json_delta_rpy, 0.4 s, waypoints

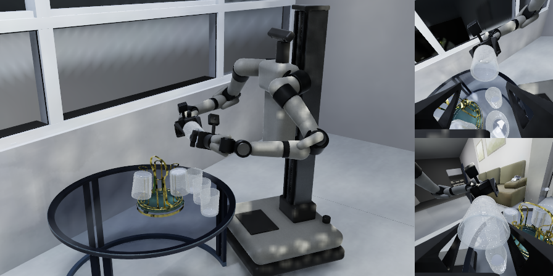R 398 -26 270, 0 100 -1, 98 0 -19, 77. L 400 99 278, 7 -98 -21, -96 -1 -27, 88. Camera 948 1706 901, -32 -88 -34, -94 34 0

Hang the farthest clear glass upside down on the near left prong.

{"right": {"position": {"x": -0.4, "y": 0.3, "z": 0.6}, "rotation": {"roll": 0.1, "pitch": 0.0, "yaw": 0.1}, "grip": 0.39}, "left": {"position": {"x": -2.1, "y": -59.1, "z": -6.2}, "grip": 1.00}}
